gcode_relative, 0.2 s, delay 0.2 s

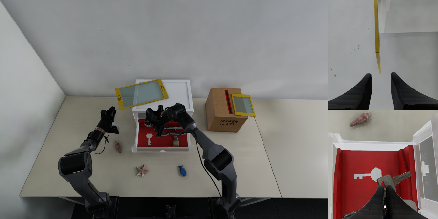R 355 59 256, 20 47 -86, 98 -5 19, 2. L 457 290 235, 95 -32 -1, -1 1 -100, 21. Camera -100 12 1055, 57 -1 -82, 1 -100 2

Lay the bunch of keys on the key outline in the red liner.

T1 G91 G1 X-1.7 Y1.6 Z-33.0 A-0.3 B0.5 C0.5 S0.0
T2 G91 G1 X0.0 Y0.0 Z0.0 A0.0 B0.0 C0.0 S21.8
